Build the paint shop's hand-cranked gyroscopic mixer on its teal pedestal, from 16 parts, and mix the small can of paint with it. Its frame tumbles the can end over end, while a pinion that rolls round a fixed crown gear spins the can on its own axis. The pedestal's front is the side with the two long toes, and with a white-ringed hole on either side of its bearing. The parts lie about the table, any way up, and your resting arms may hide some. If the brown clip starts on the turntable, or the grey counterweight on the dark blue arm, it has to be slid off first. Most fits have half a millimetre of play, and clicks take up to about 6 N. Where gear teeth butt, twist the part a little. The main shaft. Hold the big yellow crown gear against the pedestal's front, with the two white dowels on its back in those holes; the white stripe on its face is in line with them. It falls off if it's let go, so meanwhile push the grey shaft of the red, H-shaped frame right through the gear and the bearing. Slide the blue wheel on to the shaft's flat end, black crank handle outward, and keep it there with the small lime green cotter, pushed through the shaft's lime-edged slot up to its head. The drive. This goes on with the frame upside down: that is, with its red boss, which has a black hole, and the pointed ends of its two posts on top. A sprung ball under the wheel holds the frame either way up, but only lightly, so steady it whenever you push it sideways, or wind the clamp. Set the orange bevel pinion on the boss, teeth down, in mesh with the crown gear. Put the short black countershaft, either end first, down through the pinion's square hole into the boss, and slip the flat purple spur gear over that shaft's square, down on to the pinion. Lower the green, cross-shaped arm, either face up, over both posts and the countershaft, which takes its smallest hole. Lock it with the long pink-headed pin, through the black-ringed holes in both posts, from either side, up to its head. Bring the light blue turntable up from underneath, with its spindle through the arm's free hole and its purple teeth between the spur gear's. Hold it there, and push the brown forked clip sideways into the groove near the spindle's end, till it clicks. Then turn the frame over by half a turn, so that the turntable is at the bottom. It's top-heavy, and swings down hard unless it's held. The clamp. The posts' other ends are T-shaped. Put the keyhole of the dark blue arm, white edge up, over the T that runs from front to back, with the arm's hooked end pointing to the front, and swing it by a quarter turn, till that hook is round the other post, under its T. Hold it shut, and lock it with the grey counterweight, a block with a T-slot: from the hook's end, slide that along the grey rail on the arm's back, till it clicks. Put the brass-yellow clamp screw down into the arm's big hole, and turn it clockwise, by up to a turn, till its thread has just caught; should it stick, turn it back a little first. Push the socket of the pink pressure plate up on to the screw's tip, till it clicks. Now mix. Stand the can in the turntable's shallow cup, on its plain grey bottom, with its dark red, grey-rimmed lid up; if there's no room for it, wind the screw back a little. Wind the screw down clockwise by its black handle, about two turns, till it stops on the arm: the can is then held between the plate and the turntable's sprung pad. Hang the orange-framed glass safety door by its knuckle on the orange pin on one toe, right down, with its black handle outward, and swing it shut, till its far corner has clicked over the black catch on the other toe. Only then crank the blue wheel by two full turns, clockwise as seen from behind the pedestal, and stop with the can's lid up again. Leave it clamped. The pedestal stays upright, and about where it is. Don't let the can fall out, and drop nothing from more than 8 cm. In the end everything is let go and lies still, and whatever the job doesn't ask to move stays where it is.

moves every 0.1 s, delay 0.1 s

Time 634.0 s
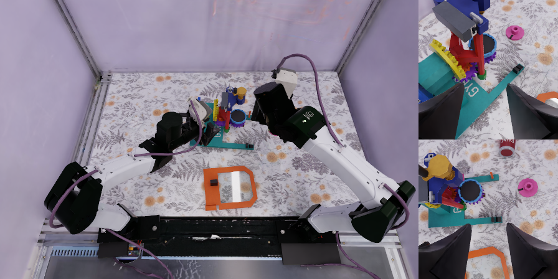C560 R542668376503555583599512488044 L502694378574521564565506424050

R487492503494471494500 L505508504507479494500
R488492505496476496500 L508506503506483494500
R488490508498474497500 L504517498504480496500
R486488508499470496500 L498515498505477494500
